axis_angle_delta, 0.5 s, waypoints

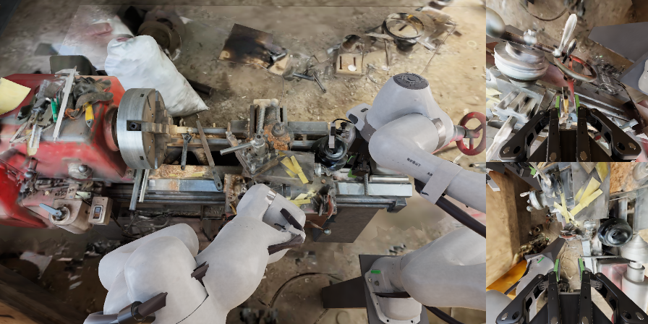R 281 -187 316, -12 7 -99, 98 -16 -13, 42. L 144 157 79, 25 7 -97, -46 88 -6, 32. Camera -117 126 1129, 45 3 -89, 3 -100 -2

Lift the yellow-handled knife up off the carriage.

right position: 0.2 0.2 0.2; rotation: 0.67 0.70 0.24 0.6; gripper: 4.2
left position: -0.2 -0.7 0.2; rotation: -0.90 0.36 -0.23 1.0; gripper: 3.1
